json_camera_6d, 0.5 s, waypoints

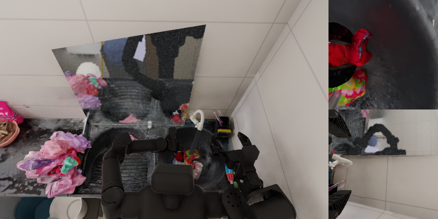R 260 103 865, -13 -66 74, 99 -11 8, 105. L 103 298 1464, 25 32 91, 97 -11 -23, 39. Camera 1264, 2 -53 -85
{"right": {"position": [0.260, 0.103, 0.865], "rotation": [-0.027, -0.744, -0.667, 0.991, -0.110, 0.082], "gripper": 0.105}, "left": {"position": [0.103, 0.298, 1.464], "rotation": [-0.028, -0.940, 0.340, 0.967, -0.112, -0.230], "gripper": 0.039}}

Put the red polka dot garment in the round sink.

{"right": {"position": [0.260, 0.103, 0.865], "rotation": [-0.027, -0.744, -0.667, 0.991, -0.110, 0.082], "gripper": 0.105}, "left": {"position": [0.102, 0.298, 1.465], "rotation": [-0.028, -0.941, 0.337, 0.967, -0.112, -0.230], "gripper": 0.064}}
